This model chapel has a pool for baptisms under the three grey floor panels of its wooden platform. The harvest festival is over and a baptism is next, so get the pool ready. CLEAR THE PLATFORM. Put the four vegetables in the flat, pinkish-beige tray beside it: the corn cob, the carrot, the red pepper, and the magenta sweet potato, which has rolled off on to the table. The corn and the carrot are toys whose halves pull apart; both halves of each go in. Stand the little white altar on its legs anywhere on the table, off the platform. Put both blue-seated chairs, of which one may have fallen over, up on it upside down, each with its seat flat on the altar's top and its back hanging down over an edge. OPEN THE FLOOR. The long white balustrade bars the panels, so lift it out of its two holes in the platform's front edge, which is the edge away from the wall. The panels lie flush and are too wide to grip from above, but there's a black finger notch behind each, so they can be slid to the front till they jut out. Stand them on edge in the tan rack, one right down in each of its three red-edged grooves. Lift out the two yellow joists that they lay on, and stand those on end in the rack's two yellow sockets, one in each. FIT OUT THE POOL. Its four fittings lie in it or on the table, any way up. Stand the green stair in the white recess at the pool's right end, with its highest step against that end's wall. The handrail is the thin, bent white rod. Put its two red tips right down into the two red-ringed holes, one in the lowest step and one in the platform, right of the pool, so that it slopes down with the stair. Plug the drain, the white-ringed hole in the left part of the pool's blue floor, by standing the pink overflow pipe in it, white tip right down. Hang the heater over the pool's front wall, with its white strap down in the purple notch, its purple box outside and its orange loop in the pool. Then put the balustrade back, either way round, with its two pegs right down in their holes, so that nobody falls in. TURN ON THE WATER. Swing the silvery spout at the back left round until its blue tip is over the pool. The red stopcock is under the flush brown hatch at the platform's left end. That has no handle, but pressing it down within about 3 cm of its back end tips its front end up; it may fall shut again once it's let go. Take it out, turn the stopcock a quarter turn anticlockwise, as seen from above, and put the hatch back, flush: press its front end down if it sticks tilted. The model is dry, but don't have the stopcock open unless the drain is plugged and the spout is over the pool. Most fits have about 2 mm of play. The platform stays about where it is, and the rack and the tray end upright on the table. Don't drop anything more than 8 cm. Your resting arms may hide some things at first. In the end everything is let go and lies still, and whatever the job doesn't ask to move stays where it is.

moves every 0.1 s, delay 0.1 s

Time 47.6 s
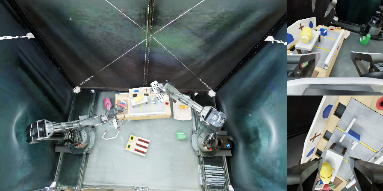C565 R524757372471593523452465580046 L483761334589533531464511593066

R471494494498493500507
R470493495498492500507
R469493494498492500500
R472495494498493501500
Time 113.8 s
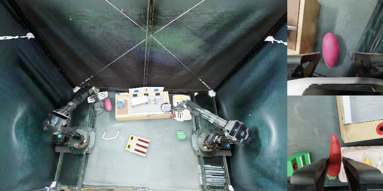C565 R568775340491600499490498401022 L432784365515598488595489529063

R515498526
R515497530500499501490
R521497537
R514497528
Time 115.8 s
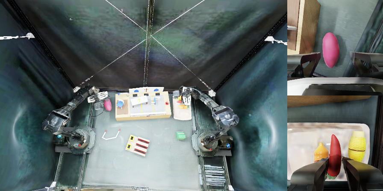C565 R588797375490599498494497400022 L432784365515598488595489529063

R503516500
R502513501
R503511500
R503509500
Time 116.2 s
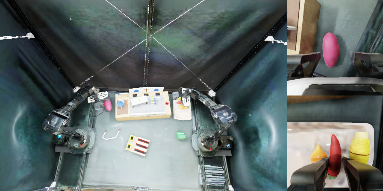C565 R588802375490599498494497400022 L432784365515598488595489529063

R503510500
R503510500
R503507500
R503504500
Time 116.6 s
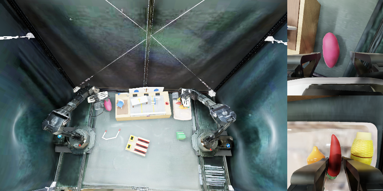C565 R588805375490599498494497400022 L432784365515598488595489529063

R502502500
R503502499
R502501499
hold
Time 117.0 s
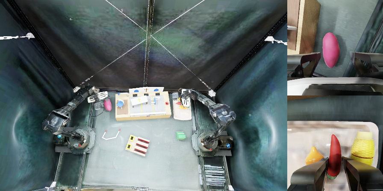C565 R588806375490599498494497400022 L432784365515598488595489529063

hold
hold
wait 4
R500500501500499500514
R500500500500500500512
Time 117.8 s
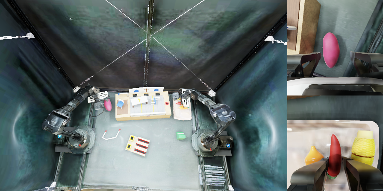C565 R589806375489599497494497400023 L432784365515598488595489529063

R500500500500500500510
hold
hold
hold
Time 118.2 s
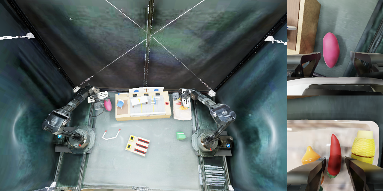C565 R589806375489599497494497400033 L432784365515598488595489529063

R501491500 L500508500
R502483500 L501515501
R502476502 L500519499
R500479505 L499515497
R500480507503500501500 L499510496
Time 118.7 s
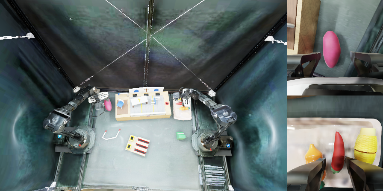C565 R590803374490599495494494400033 L432787366516598490595488530063

R499481507503500501500 L499506496
R499479508503500501500 L499505496
R499481507503500501500 L498504495
R499481507504500501500 L498504495
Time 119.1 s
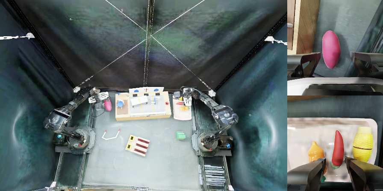C565 R590800374490599494494494400033 L432788366516598490595488530063

R499482506503500501500 L498504495
R499482507503500501500 L498504495
R498484507503500501500 L499504495
R499487507504501501500 L500503497
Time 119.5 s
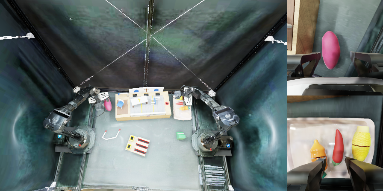C565 R591797374490599494494494400033 L432788366516598489595488529063

R498489507504500500500 L500502498
R498491506503500500500 L499502498
R497491506 L499502498
R497491506503500501500 L500502498
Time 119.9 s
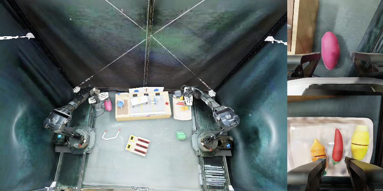C565 R591796374490599495494494400033 L432788365516598489595488529063

R497492506503500501500
R497492506503500501500
R497492506
R497492506
R497492506
R497492506
R497492506
R498493505
R498495503
R499497502
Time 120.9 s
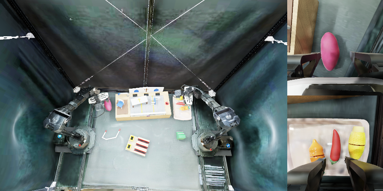C565 R591794375489599497494496400033 L432789365515598488595489530063

R499498501
R499498501
R499498501
R499498501
R499498501
R499498501
R499498501
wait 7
L509506510
L518512517
L517510517
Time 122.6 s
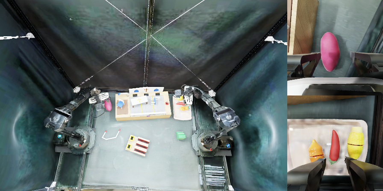C565 R591794375489599497494497400033 L433791366515598487595489529063

L512513510
L507516505
L505516503
L504516498
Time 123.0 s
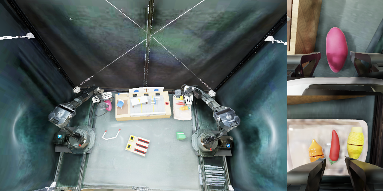C565 R590794375489599497494497400033 L437796370515598488595489529063

L503514497
L502513498
L502511498
L502509498
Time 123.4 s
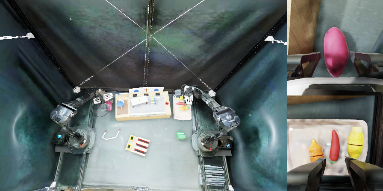C565 R590794375489599497494497400033 L437800369515598489595489530063

L502509498
L502510497
L501508498
L501505498
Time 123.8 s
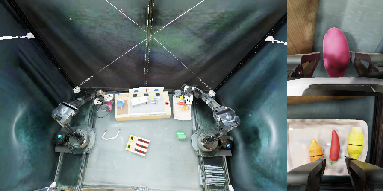C565 R590794375489599497494497400033 L438803369515598489595488530063

L500502499
L501501498
hold
hold
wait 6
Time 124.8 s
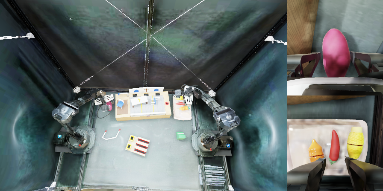C565 R590794375489599497494497400033 L438804369515598488595489529063

L500499500501500500460
L500499500501500500460
L500499500501500500460
L499499500500500500460
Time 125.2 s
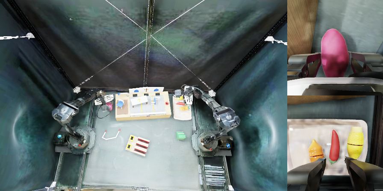C565 R590794375489599497494497400033 L438804369515598489595488529050

L500499501500500500460
L500499501500500500460
L500475501
L499452500
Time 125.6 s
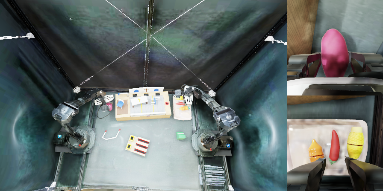C565 R590794375489599497494497400033 L438804368515598488595489529050

L500433503
L501428505
L501427504
L502428503
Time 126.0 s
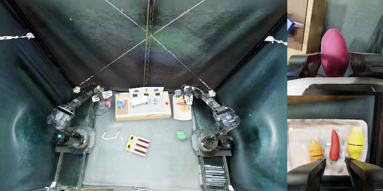C565 R590794375489599497494497400033 L438785368515598487595490530050

L509429498502496500490
L517431493502493500490
L526447487502490499490
L530462484502489499490
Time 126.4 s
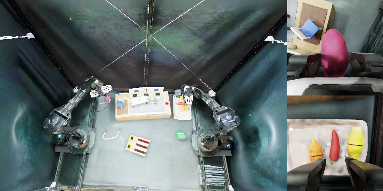C565 R590794375489599497494497400033 L442763366515598488593491536050

L533473483502488499490
L522481490502492499490
L524486489502492499490
L528490487502488499490
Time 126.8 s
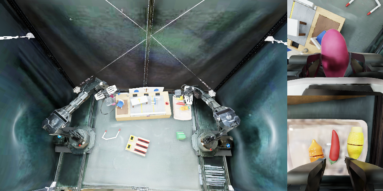C565 R590794375489599497494497400033 L452756361515598490587491548050

L536491482502487498490
L526493488502492498490
L526494490502491499490
L529494489502488499490
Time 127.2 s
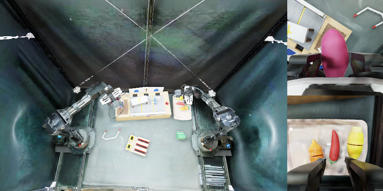C565 R590794375489599497494497400033 L461755355516598493580491559050

L537495483501486499490
L527495489502492498490
L527495490502492499490
L530495490502488499490
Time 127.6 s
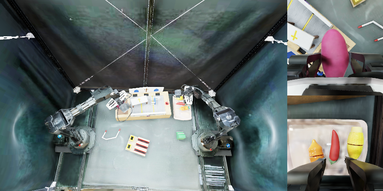C565 R590794375489599497494497400033 L470755349516599496571492570050

L538495483501486499490
L528494488501492498490
L528494489502491498490
L531494489502488498490
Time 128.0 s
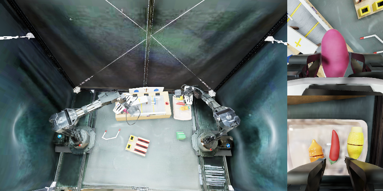C565 R590794375489599497494497400033 L480755343515599498561492579050

L538494483502486498490
L528494488502492498490
L528493489501492497490
L530493488501488498490
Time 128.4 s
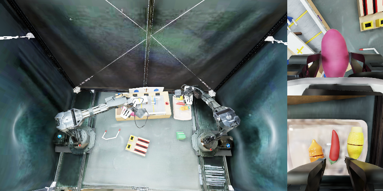C565 R590794375489599497494497400033 L490756338515599501549492587050

L537493484501486498490
L527493487502492498490
L527492488502491498490
L531492488501488497490
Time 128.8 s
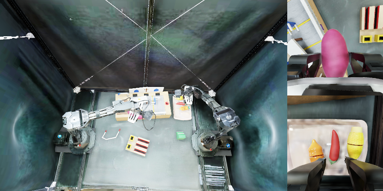C565 R590794375489599497494497400033 L499756332514599503537491592050

L537493484501486497490
L527492487501491498490
L526496487502491498490
L530498487502488497490
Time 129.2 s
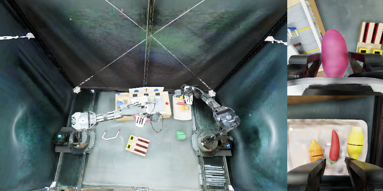C565 R590794375489599497494497400033 L509757327513599506524491597050

L536502485502487497490
L527498487501492497490
L522505491501494497490
L521514494501492497490
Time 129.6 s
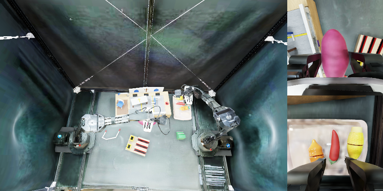C565 R590794375489599497494497400033 L518760321512599508511491599050

L525522493501491497490
L519511495502495496490
L514514498502498496490
L511520502502498496490
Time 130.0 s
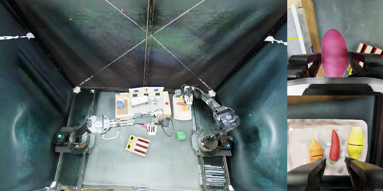C565 R590794375489599497494497400033 L524769319511599509504490599050

L509531502501498497490
L506521503501498498490
L506521503
L505526504
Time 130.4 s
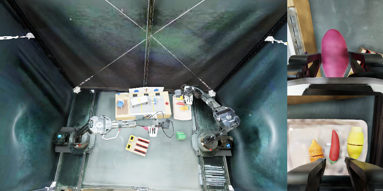C565 R590794375489599497494497400033 L526780318512599510502490599050

L506534503
L505522503501500497490
L504519503501500497490
L505518503501500497490
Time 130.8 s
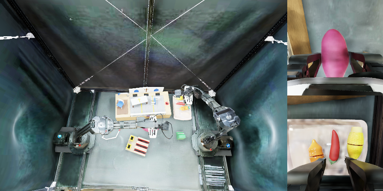C565 R590794375489599497494497400033 L526791318512599509502490599050

L505519503
L504516504
L504505504
L504503504
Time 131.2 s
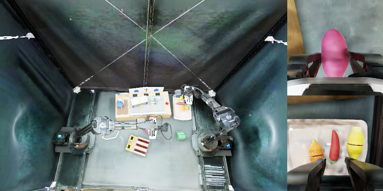C565 R590794375489599497494497400033 L526800318512599509503490599050

L503502504
L503504504
L503502504
L504502504
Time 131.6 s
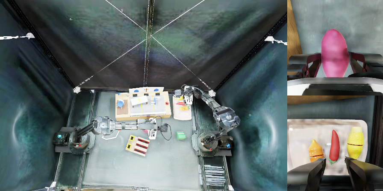C565 R590794375489599497494497400033 L526803318512599509503490599050

L504502504
L503502504
L502501503
L501501503
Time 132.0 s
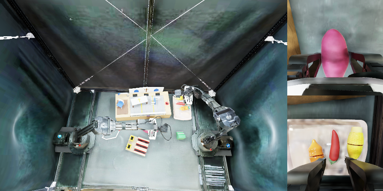C565 R590794375489599497494497400033 L527805318514599510503490599050

L501500503
L501500503
L501500503
L500500503
L500500503
L500500502
L500500502
L500500503
L500500503
L500500503
L500500503
L500500503
L500500503
L500500503
L500500503501499500517
L500500503501499500517
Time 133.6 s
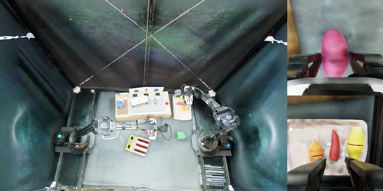C565 R590794375489599497494497400033 L527805318514599510502489599050

L500501502501499500514
L502495503
L503493503
L503493503
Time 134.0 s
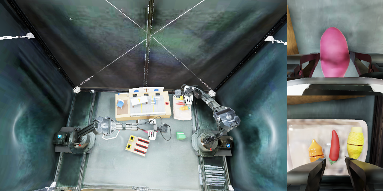C565 R590794375489599497494497400033 L526807318512599510502490599064

L503493503
L501478501
L500463499
L501458498501500497500
L505448498501500495500
L505444499500500495500
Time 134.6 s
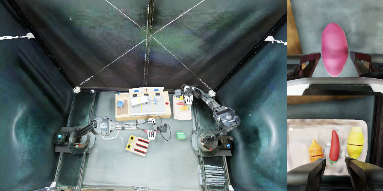C565 R590794375489599497494497400033 L524802318509599510502489599064

L505444499500500495500
L503443504500500495500
L501443510500499495500
L500443513500498495500
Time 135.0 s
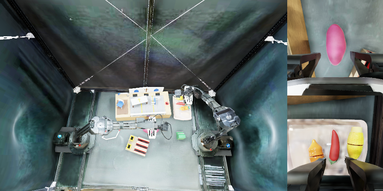C565 R590794375489599497494497400033 L524789317509599510501490600064

L495450525500496495500
L490457534499495495500
L487460540499494495500
R499486497 L486464541499494495500
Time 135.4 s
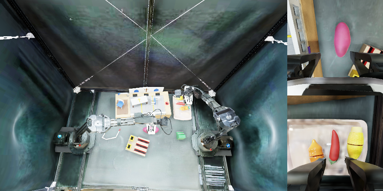C565 R590794375489599497494497400033 L521778323509599508498492600064

R498471495 L486467540499494495500
R497458495 L485470539498494495500
R497467496 L489475529499495495500
R492470492 L488476530499495496500
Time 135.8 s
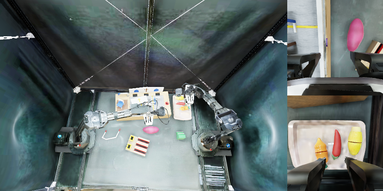C565 R590785374489599497494496400033 L516772336510599506491495599064

R487468487501500499500 L486477532499495497500
R483463484 L483475537499494496500
R487473488 L488475531500495495500
R483482485501499499500 L488474531500495495500
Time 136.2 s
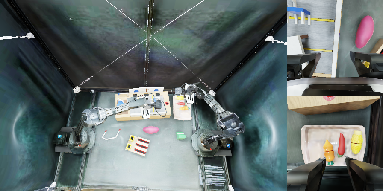C565 R586775369490599497494496400033 L511770345509600503485498599064

R477485480 L488474531500496496500
R470484475501499498500 L485473536500495496500
R478488482 L488476530500495496500
R478493482501499499517 L487478531500495496500
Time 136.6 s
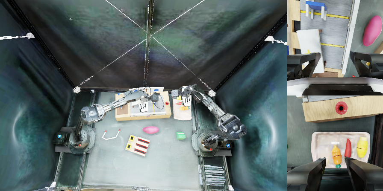C565 R579771362493600497494496400033 L506766355510599502479500598064

R475496480501500499517 L487478532500495496500
R468497475500499498511 L484479537499495497500
R475498481 L487483531500495497500
R477498481500499499508 L493491519500497498500
